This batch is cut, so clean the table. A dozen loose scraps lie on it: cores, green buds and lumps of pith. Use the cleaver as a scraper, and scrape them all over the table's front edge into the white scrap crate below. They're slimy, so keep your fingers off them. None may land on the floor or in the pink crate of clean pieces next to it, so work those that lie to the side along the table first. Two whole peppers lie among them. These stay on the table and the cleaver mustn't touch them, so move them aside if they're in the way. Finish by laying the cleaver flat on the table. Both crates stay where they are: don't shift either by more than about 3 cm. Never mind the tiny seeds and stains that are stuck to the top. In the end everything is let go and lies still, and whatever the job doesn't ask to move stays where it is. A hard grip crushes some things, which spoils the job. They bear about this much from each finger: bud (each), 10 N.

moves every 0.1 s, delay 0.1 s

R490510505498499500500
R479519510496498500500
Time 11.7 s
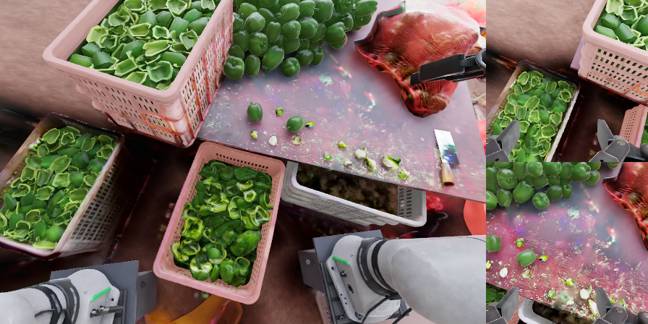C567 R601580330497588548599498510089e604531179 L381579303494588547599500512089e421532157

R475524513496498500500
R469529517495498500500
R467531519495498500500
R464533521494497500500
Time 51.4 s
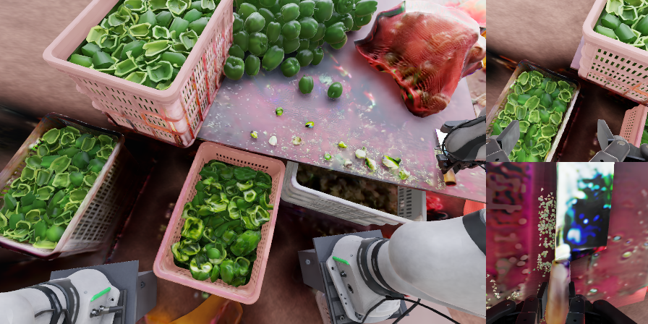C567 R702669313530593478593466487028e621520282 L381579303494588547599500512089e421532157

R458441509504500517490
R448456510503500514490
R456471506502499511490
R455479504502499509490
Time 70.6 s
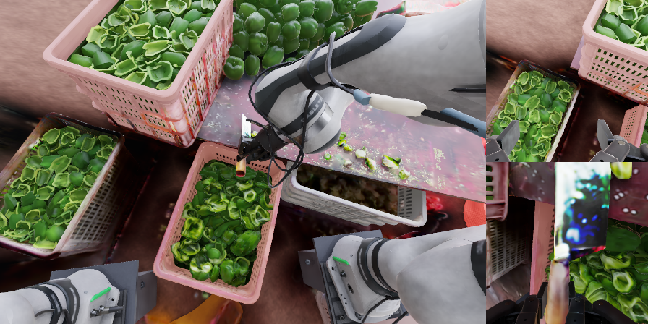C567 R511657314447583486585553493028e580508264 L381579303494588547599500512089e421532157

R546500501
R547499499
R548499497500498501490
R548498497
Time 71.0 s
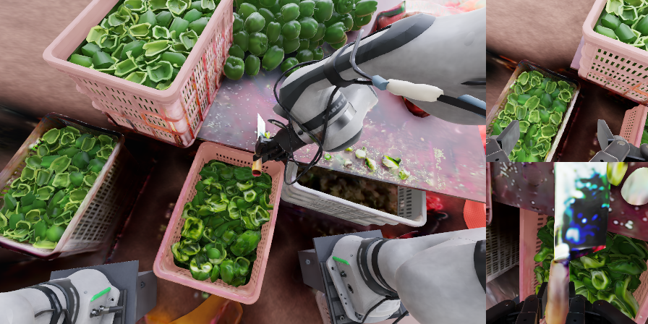C567 R524658315446583487584553492028e583507262 L381579303494588547599500512089e421532157

R547498497
R547499498
R547499498
R547499498
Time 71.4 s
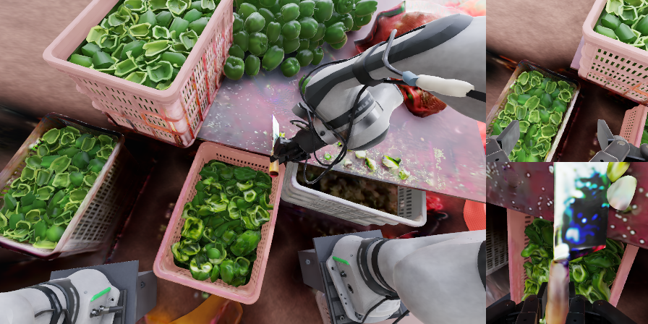C567 R538658314446583485584553492028e587506260 L381579303494588547599500512089e421532157

R547499498
R547499499
R547499499
R547499499
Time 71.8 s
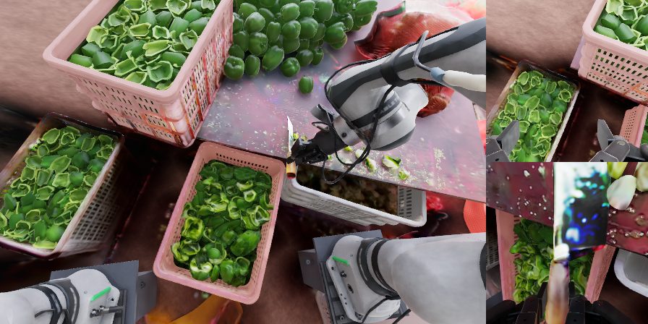C567 R551658313447583485585553492028e591505258 L381579303494588547599500512089e421532157

R547499500
R547499500
R547499500
R547499501
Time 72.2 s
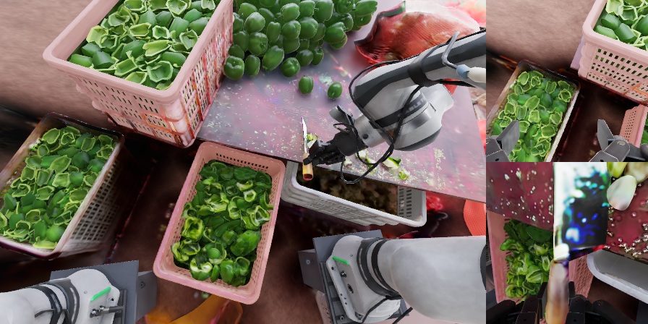C567 R565658313447583485585553491028e595505256 L381579303494588547599500512089e421532157

R548499501
R548499501
R546499502
R545499503
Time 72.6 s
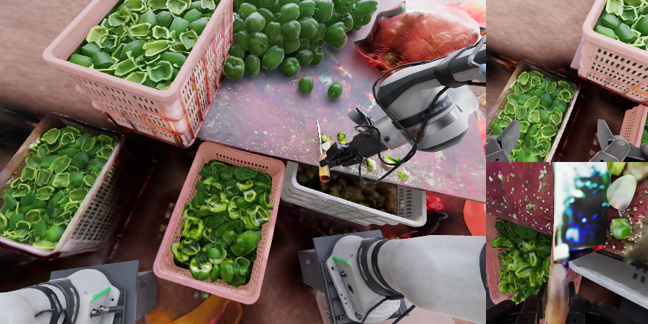C567 R579658311447583485585553491028e598505256 L381579303494588547599500512089e421532157

R540499505
R535499507
R532500508
R531501507
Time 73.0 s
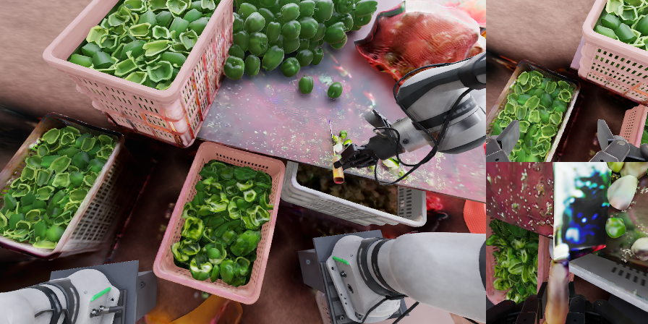C567 R590658310446583485584553491028e601505255 L381579303494588547599500512089e421532157

R522488507
R513476507
R514466510501492501490
R517458512502486500490
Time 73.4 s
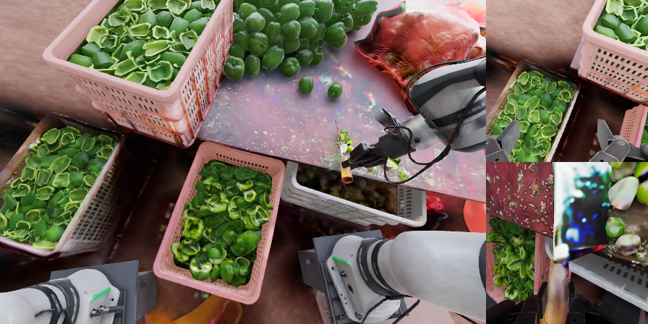C567 R594655310446583484584554493028e602504254 L381579303494588547599500512089e421532157

R527465516502480500490
R535476518502477500490
R540488520502475501490
R543498521501473501490
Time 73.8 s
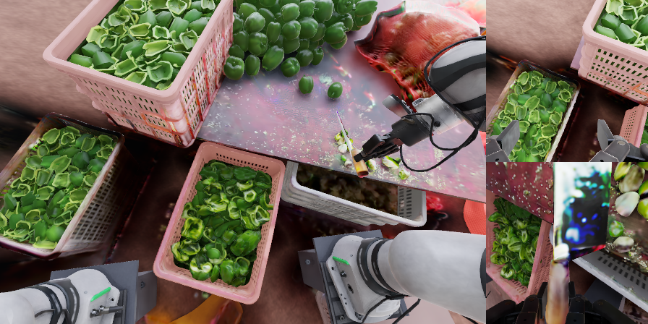C567 R600644312451583475584553510028e602504249 L381579303494588547599500512089e421532157

R544505524500472502490
R544509527500471502490
R544511530500470503490
R543511532499470503490
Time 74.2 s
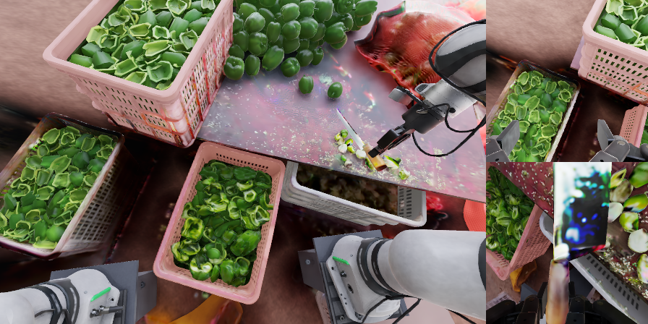C567 R611642316460584464579552533028e603505257 L381579303494588547599500512089e421532157

R542510534499470503490
R540510536499470503490
R538510539499470503490
R535510541499469503490
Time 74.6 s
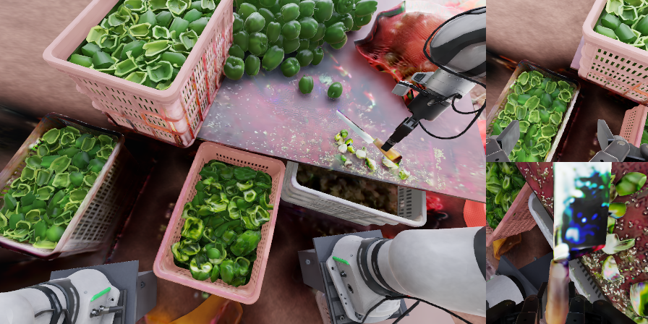C567 R623642322472584454567552553028e605509268 L381579303494588547599500512089e421532157

R533511543499469503490
R531511544499469503490
R529512545498469504490
R527512545498470504490
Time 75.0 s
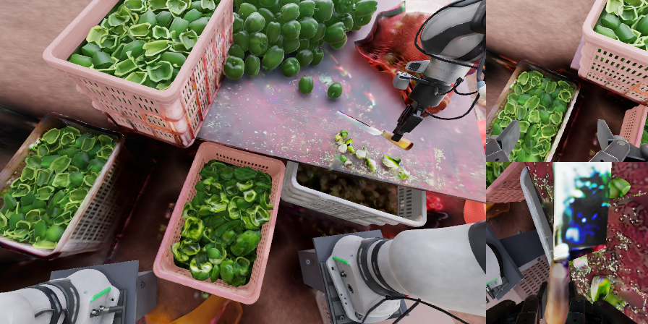C567 R633642331487584448550551570028e606513277 L381579303494588547599500512089e421532157

R519513536498477504490
R516514533498479504490
R513514530498481504490
R512513529498481504490
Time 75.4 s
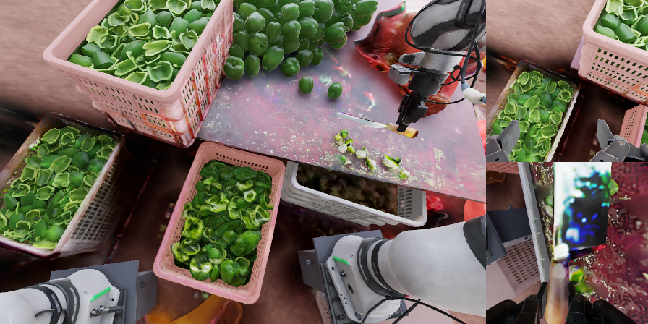C567 R639642340498584446534552579028e607517284 L381579303494588547599500512089e421532157

R510513527498484504490
R507514524498486504490
R505514521498488504490
R504515519498489504490
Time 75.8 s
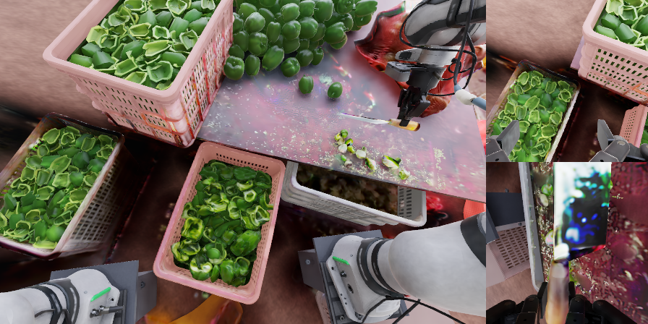C567 R643643345505584445524552582028e607519288 L381579303494588547599500512089e421532157

R503515518498489504490
R503515517498489504490
R502516517498490504490
R501515515498491504490
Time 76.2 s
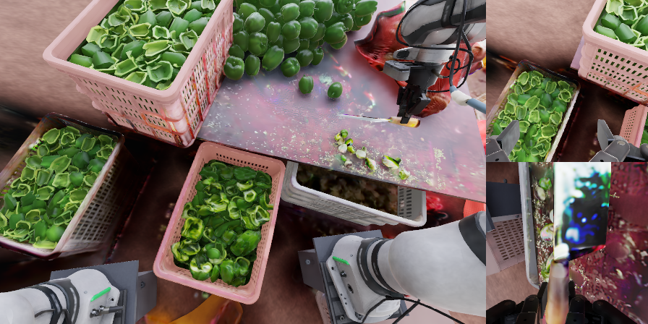C567 R644643348509583446518553583028e607521289 L381579303494588547599500512089e421532157

R500515512499493503490
R499514510499494503490
R498514509499495504490
R498514509499496504490
